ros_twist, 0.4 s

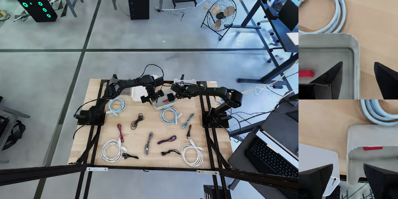R 184 -183 84, 38 21 -90, -36 93 7, 61. L 112 -7 92, -39 -23 -89, -34 94 -9, 38. Camera -301 17 1027, 43 1 -90, 2 -100 -1

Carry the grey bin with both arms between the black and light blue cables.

right_twist: {linear: {x: 0.006, y: 0.001, z: -0.023}, angular: {x: 0.03, y: -0.02, z: -0.02}}
right_gripper: {position: 0.062}
left_twist: {linear: {x: -0.003, y: -0.002, z: -0.029}, angular: {x: 0.00, y: 0.00, z: 0.00}}
left_gripper: {position: 0.038}
